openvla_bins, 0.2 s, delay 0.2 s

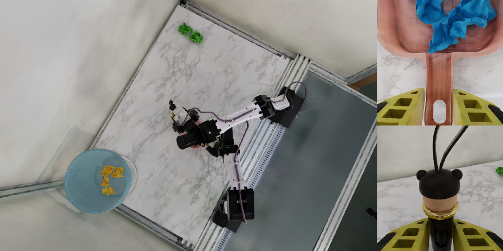R -57 -66 1152, -55 -67 50, 77 -64 -2, 22. L 113 102 1305, -37 -3 93, 60 -77 22, 25. Camera 1344, 0 -14 -99

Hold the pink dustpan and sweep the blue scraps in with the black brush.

150 98 146 100 149 123 0 128 128 128 128 128 128 38
